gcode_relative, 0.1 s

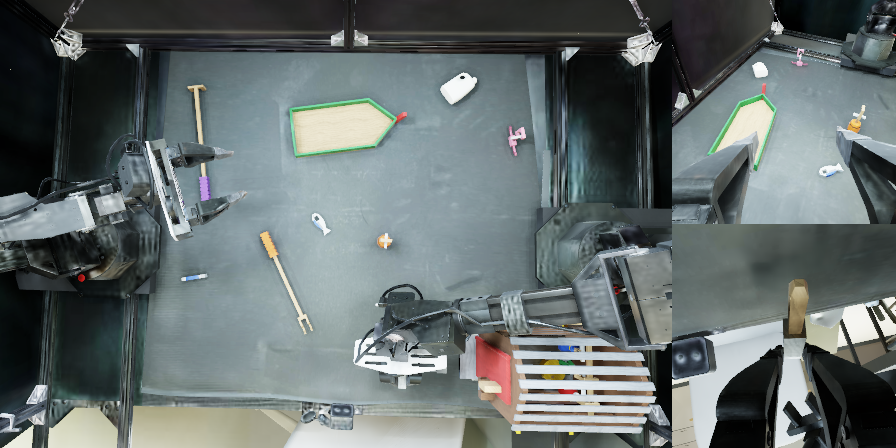R -233 -109 75, -57 -15 -81, 1 -98 18, 13. L 114 176 220, 31 -93 -21, -93 -34 12, 62. Camera -6 -1 870, 7 2 -100, 2 -100 -2

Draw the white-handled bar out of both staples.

T1 G91 G1 X1.5 Y0.7 Z-7.4 A1.3 B-0.2 C-0.1 S0.0
